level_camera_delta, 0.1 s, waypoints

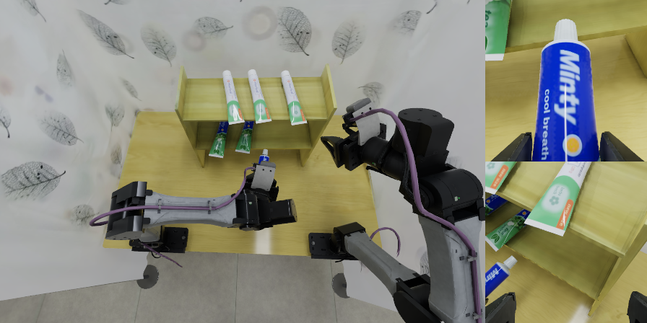R 211 486 281, -44 55 72, 85 -1 53, 59. L 44 691 253, 14 53 84, 98 4 -18, 35. Camera 896, -2 92 40, 100 2 0

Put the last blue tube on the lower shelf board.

R496502498498497500499 L502496500502500497465
